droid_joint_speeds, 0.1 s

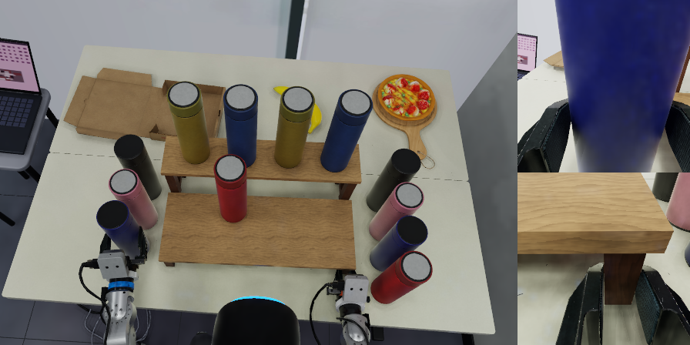R joints 19 -15 -1 -18 17 5 2, 256 -206 23, 96 0 -29, 0 -100 0, 20. L joints 16 31 23 -24 -36 8 -2, 285 296 129, 99 12 -1, 12 -99 1, 63. Camera -10 11 1029, 45 0 -89, 4 -100 2

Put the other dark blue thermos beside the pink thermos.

[0.00, 0.00, 0.00, 0.00, 0.00, 0.00, 0.00, 1.00, -0.04, -0.05, -0.06, 0.17, 0.08, -0.15, -0.05, 0.73]
